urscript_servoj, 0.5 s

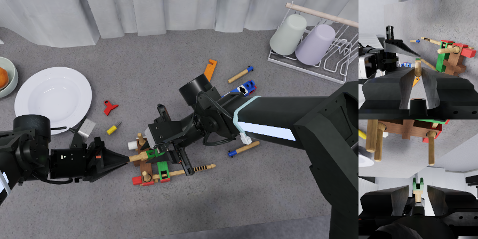R joints 20 120 65 -9 -58 -64, 331 24 153, -10 88 -47, -99 -11 -1, 32. L joints -2 110 67 -43 59 -6, 323 79 180, -7 -85 -53, -6 53 -85, 11. Camera 157 6 756, 36 -11 -92, -29 -96 1
servoj([0.3528, 2.0998, 1.1279, -0.1510, -1.0167, -1.1092]) # right
rq_move(164) # right
servoj([-0.0379, 1.9273, 1.1749, -0.7575, 1.0212, -0.1079]) # left
rq_move(223) # left

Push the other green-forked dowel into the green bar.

servoj([0.2565, 2.0520, 1.1311, -0.3312, -1.0453, -1.2540]) # right
rq_move(162) # right
rq_move(255) # left
